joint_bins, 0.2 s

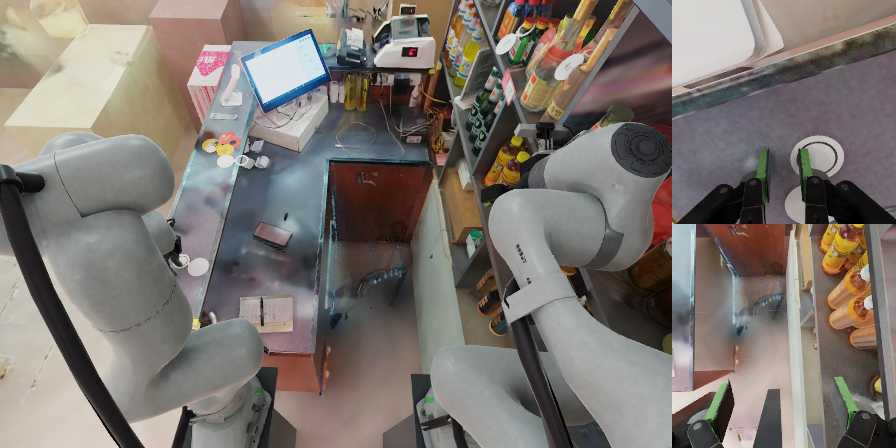R joints -3 -64 -7 -161 -5 125 -6, 345 -324 399, 47 -2 -88, 2 -100 3, 88. L joints 24 17 10 -149 -10 164 -31, 348 523 13, -1 1 -100, 96 -27 -1, 28. Camera -123 13 991, 55 2 -83, 4 -100 0

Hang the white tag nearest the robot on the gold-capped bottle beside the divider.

128 128 128 128 128 128 128 255 127 130 128 128 127 130 129 68
